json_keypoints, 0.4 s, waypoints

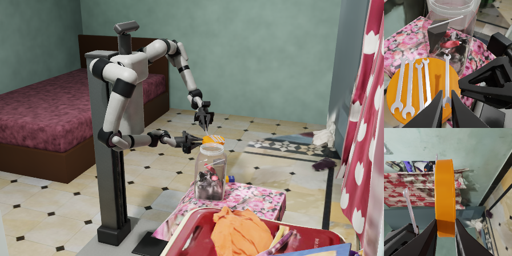R 310 142 187, 84 53 -5, -4 -3 -100, 19. L 319 193 239, 39 -79 -47, -89 -46 4, 9. Camera 929 -1646 950, -33 88 -34, 94 35 0
{"right": {"points": [208.7, 78.1, 193.2, 310.7, 142.9, 207.0, 309.2, 141.6, 167.6]}, "left": {"points": [271.6, 287.9, 295.4, 305.6, 186.0, 240.0, 331.5, 199.5, 238.8]}}

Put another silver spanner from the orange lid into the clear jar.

{"right": {"points": [207.8, 78.4, 192.7, 309.4, 143.1, 199.1, 308.4, 142.3, 174.1]}, "left": {"points": [316.2, 206.7, 380.6, 334.2, 128.8, 290.6, 353.0, 135.5, 290.7]}}
